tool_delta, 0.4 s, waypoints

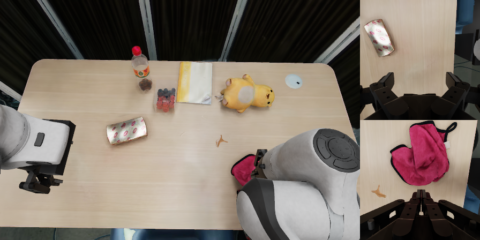R 229 617 70, -1 100 0, 1 0 -100, 1. L -272 483 87, -2 100 -1, -5 -1 -100, 85. Camera 788, 1 93 37, 100 -1 0

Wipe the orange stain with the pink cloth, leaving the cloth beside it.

R550504571500501496499
